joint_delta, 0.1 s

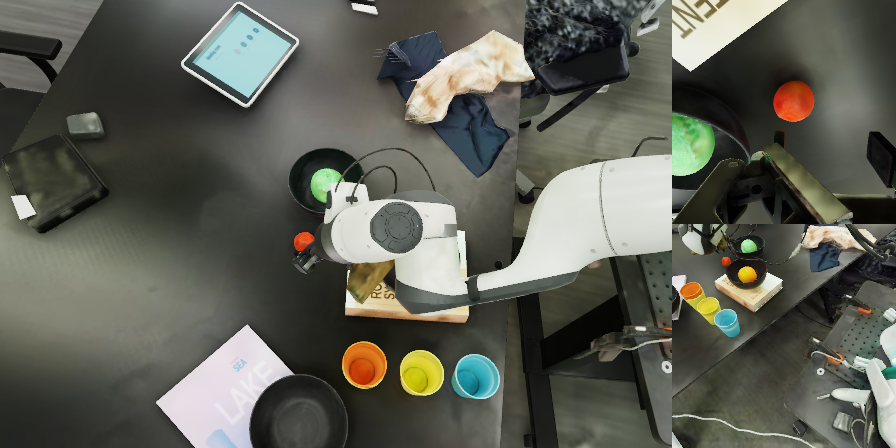R joints 25 62 -28 -77 3 156 48, 825 16 106, 41 -29 -86, 57 82 0, 63. Camera 749 396 976, 3 -44 -90, -100 -7 0

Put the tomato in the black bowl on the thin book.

R502604427592500524615499
